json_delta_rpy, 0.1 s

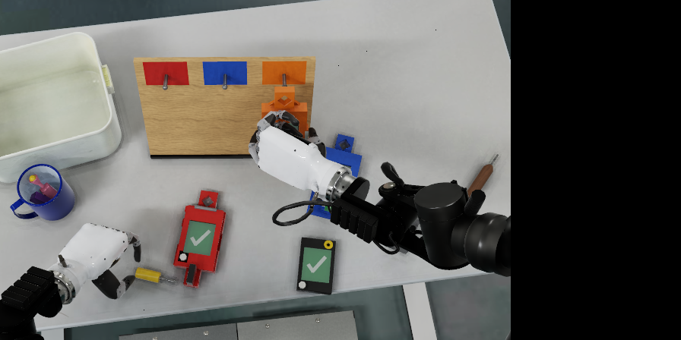R 515 -80 133, 55 -5 -83, 7 100 -1, 75, tips -69 104 178, -72 194 188, -67 123 143, -86 121 132, -107 126 124. L 338 176 37, -18 -54 -82, 95 -30 0, 23, tips 30 115 191, 33 175 200, 40 128 150, 61 130 141, 81 136 135. Camera 92 -1 1117, 35 -3 -94, -8 -100 0

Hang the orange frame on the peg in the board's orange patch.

{"right": {"position": {"x": 2.0, "y": -0.9, "z": -2.2}, "rotation": {"roll": 0.3, "pitch": 0.4, "yaw": -0.2}, "grip": 0.66}, "left": {"grip": 0.29}}
